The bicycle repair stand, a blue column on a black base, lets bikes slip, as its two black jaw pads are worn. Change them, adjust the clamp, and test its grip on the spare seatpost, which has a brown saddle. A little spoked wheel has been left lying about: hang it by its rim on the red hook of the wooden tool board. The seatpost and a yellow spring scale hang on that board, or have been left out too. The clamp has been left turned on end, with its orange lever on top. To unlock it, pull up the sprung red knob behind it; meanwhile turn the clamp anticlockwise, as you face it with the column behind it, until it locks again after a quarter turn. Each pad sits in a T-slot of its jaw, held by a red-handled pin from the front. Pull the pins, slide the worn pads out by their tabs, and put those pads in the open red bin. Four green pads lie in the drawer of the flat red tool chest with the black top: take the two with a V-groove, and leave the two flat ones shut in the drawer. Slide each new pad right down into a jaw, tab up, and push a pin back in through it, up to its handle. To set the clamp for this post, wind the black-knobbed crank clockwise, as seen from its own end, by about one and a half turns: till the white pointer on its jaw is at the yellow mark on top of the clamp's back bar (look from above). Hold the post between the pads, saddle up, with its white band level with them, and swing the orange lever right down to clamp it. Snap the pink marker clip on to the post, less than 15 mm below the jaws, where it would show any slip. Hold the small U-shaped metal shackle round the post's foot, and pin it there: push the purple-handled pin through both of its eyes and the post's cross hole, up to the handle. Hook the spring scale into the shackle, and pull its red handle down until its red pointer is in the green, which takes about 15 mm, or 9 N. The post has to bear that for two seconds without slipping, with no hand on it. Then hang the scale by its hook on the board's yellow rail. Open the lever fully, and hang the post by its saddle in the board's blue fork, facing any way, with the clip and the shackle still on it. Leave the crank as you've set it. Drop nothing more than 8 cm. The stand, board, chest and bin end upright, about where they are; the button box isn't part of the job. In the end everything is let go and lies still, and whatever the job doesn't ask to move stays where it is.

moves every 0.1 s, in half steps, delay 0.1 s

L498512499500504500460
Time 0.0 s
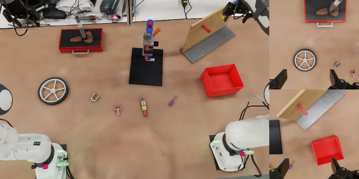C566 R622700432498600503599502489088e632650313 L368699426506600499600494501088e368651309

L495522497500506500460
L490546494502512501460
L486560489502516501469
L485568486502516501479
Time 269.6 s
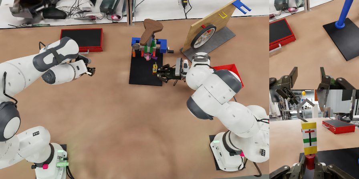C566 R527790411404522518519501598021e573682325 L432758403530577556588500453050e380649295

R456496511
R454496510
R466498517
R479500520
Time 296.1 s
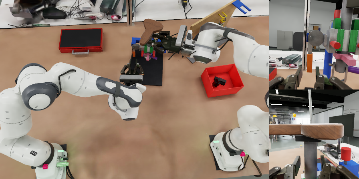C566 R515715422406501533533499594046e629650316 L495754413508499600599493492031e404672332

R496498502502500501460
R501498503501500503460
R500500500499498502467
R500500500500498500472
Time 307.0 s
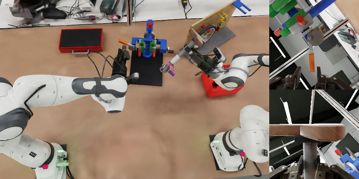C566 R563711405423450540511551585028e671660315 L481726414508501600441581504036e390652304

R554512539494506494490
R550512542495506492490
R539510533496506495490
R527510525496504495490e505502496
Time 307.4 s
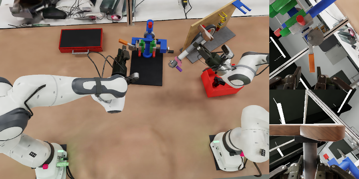C566 R575714413424454545517553583028e672660312 L481726414508501600441581504036e390652304

R515506514e507504497
R515502514499502497490
R516504512
R517506515498502496490
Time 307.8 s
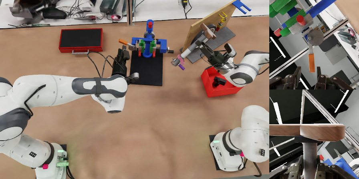C566 R578715417424456548520554582028e673660311 L481726414508501600441581504036e390652304

R513504513
R508504510497502498490
R508504510
R513504510
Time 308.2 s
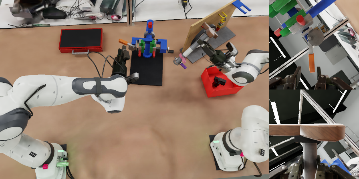C566 R581715419424458549522555581028e673660311 L481726414508501600441581504036e390652304

R512504512499502497490
R508502507
hold
hold
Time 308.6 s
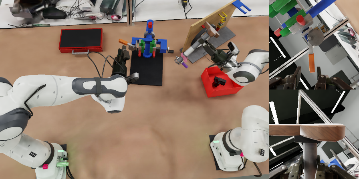C566 R583716420424458550523555580028e672660310 L481726414508501600441581504036e390652304

hold
hold
R522508518499502495490
R546514537496506491490
R559516545497508486490
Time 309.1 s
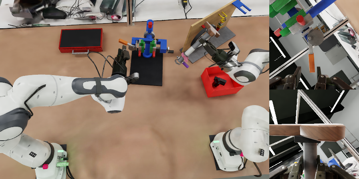C566 R586717423424461552526555580028e672659310 L481726414508501600441581504036e390652304

R555516537498508485490
R551520535499508483490
R555518537500506481490
R556520536499506478490
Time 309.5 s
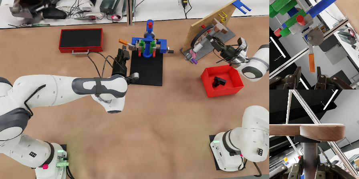C566 R598721431423471557538552577028e668657309 L481726414508501600441581504036e390652304

R556522536500506477490
R555524533501506475490
R553524532502504473490
R555524533501506471490
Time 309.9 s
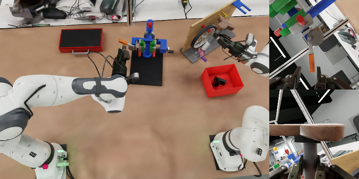C566 R610726438422485561550543575028e663655310 L481726414508501600441581504036e390652304

R558524532501506471490
R558524532502506473490
R558522532502506473490
R557524534503506472490
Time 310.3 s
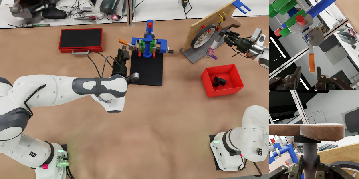C566 R622731445423500564561530573028e658654312 L481726414508501600441581504036e390652304

R557524534501506471490
R556524536502506473490
R558524535503506476490
R557522537504506481490
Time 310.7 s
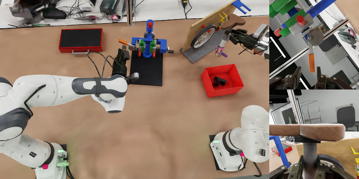C566 R634737451428515568570516570028e659654315 L481726414508501600441581504036e390652304

R559522538506506483490
R556522538505506487490
R554520542506506490490
R553520544507506492490
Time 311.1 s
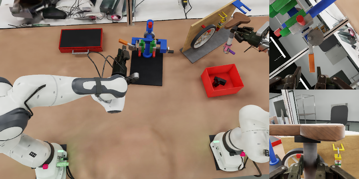C566 R646741459433521572574505567028e668659317 L481726414508501600441581504036e390652304

R555520545507506497490
R552518545508506502490
R553516548510504503490
R553518548511504504490
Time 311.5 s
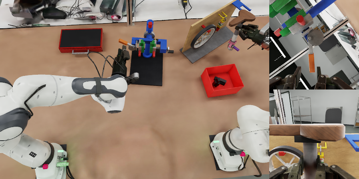C566 R657745468437517576577501564028e679667322 L481726414508501600441581504036e390652304

R554516551510506506490
R550518549509506505490e531546535
R551518547509506505490e525546536
R546512544509504505490
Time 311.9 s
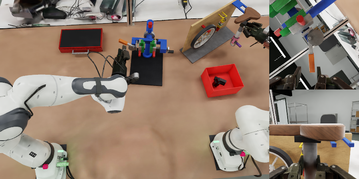C566 R668749477440509579579500561028e689678328 L481726414508501600441581504036e390652304

R540512538509504505490
R532512528508502502490
R513504517
R511502513502500501490
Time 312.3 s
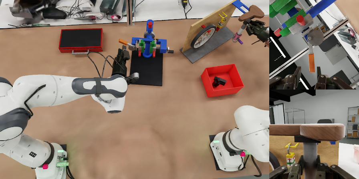C566 R676751484441503581581499559028e693686332 L481726414508501600441581504036e390652304

R512504514502502501490
R519506516
R513508513503502502490
R509504512
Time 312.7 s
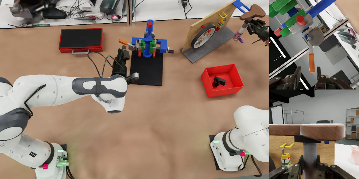C566 R679752486442501582582500558028e694689334 L481726414508501600441581504036e390652304

R509502512
R510504511502500501490
R510504511
R508504507
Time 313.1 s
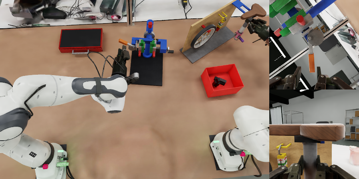C566 R681753488443499582582500557028e695691335 L481726414508501600441581504036e390652304

R502502504
R496498502
hold
hold
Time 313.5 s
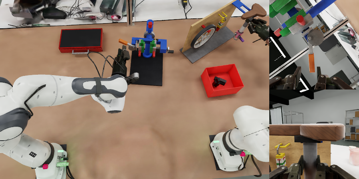C566 R681753489443499582582500557028e695692336 L481726414508501600441581504036e390652304

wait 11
R497500505
R495498509499500497490
R489496519499502495490
R486496527497502493490
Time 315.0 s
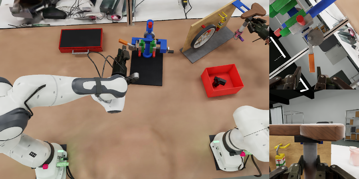C566 R680752490443500582582499557028e694692337 L481726414508501600441581504036e390652304

R481498531
R481500531
R484504530
R484502530
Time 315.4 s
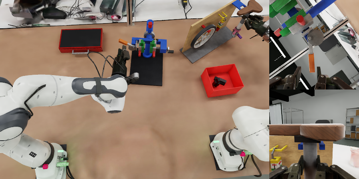C566 R676752496443502582582498557028e692693341 L481726414508501600441581504036e390652304

R484500527
R486500524
R491502518
R493506515
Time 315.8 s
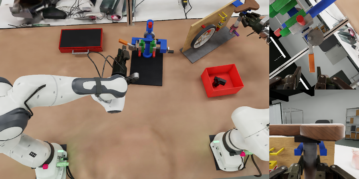C566 R673752501443502582582498557028e690695345 L481726414508501600441581504036e390652304

R495510513
R497508510
R501510505
R503514502
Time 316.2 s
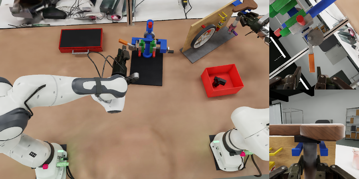C566 R671753503443502582582498557028e690696346 L481726414508501600441581504036e390652304

R502516501
R499508502
hold
hold
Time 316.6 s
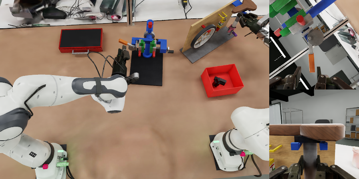C566 R672755503443502582582498557028e690698347 L481726414508501600441581504036e390652304

hold
hold
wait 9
R500500500500500500523
R500500500500500500523
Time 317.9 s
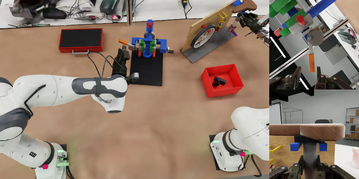C566 R672755503443502582582498557028e690698347 L481726414508501600441581504036e390652304

R500500500500500500523
R501504498498500499514
R507506488498500499505
R512504479
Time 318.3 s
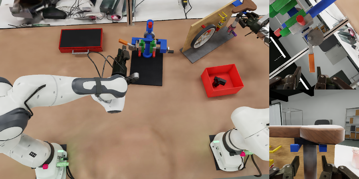C566 R672755503443502582582498557051e691697346 L481726414508501600441581504036e390652304

R524500463
R527498458
R524498461
R510498480
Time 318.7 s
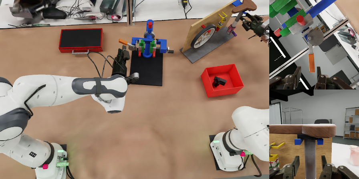C566 R677755496444502582582498557051e692695342 L481726414508501600441581504036e390652304

R504500486
R507500485
R512500479
R511498481
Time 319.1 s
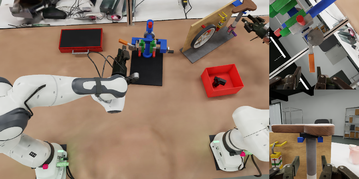C566 R679755493443503582582498557051e693693339 L481726414508501600441581504036e390652304

R507500485
R504500489
R507500488
R508500486
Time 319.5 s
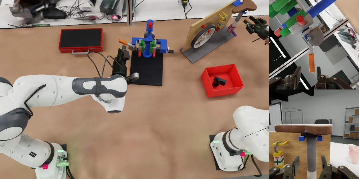C566 R681754490443503582582498557051e694692337 L481726414508501600441581504036e390652304

R503500490
R500500496
hold
hold
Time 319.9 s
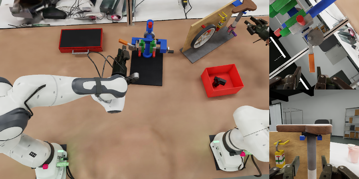C566 R682754489443502582582498557051e694691336 L481726414508501600441581504036e390652304

hold
hold
hold
hold
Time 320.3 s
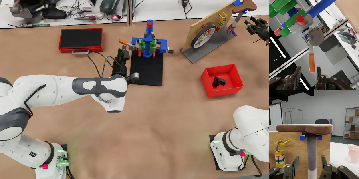C566 R682754489443502582582498557051e694691336 L481726414508501600441581504036e390652304

hold
hold
hold
hold
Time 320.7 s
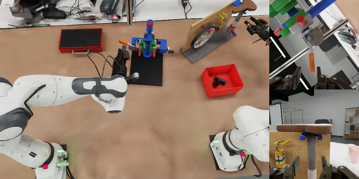C566 R682754489443503582582498557051e694691336 L481726414508501600441581504036e390652304

hold
hold
hold
hold
